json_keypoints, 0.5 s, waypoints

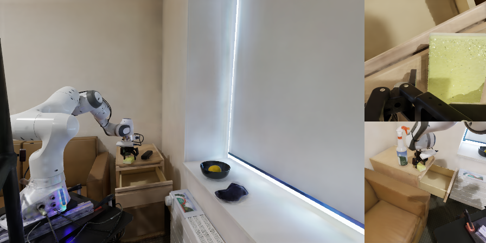R 703 212 14, 5 0 -100, -30 95 -2, 89. Camera -382 -806 542, 89 44 -14, 45 -89 2
{"arm": {"points": [697.0, 212.3, 133.5, 719.6, 159.7, 14.6, 686.6, 264.0, 12.6]}}

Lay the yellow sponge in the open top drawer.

{"arm": {"points": [699.4, 214.3, 128.0, 723.7, 164.0, 8.4, 691.3, 268.9, 8.1]}}
